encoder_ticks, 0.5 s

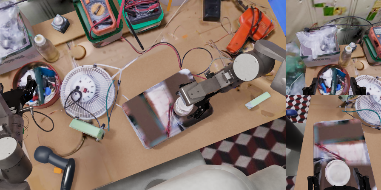R joints -17 63 -14 -117 4 14 59, 241 -179 134, 0 58 -81, 100 0 0, 70. L joints 7 25 6 -127 -38 59 20, 462 227 250, 80 -13 -59, -16 -99 1, 70. Camera 139 5 1097, 18 -8 -98, -41 -91 0
1849,2763,1893,716,2092,2205,2720,70,2132,2330,2116,608,1618,2718,2275,70

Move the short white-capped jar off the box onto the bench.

1863,2767,1868,726,2096,2199,2705,70,2132,2330,2116,608,1618,2718,2275,70
